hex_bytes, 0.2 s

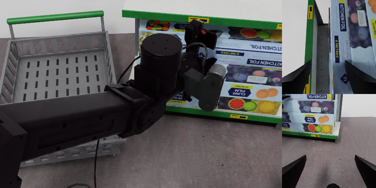R 307 506 314, -4 26 96, 100 1 4, 92. L 145 387 525, 68 5 73, -2 100 -5, 63. Camera 617, 0 70 71, 100 0 0

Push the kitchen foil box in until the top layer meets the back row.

8008008008008008000008208187BE8008008004E5
